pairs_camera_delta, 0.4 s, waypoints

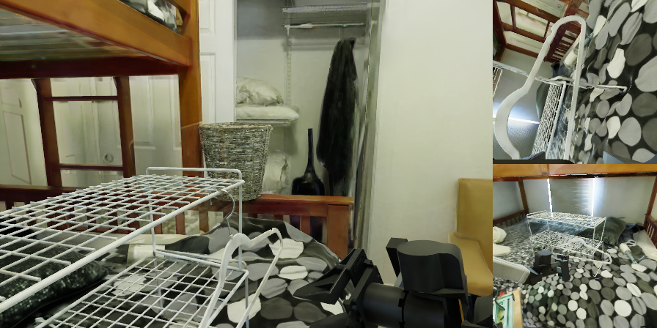R 100 235 525, -67 9 74, 41 87 27, 67. Camera 512, 0 -98 -18

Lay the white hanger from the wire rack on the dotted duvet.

position x=-74 y=+12 z=+39 rotation rx=-2.3 ry=+0.4 rz=+11.9 grip=+1
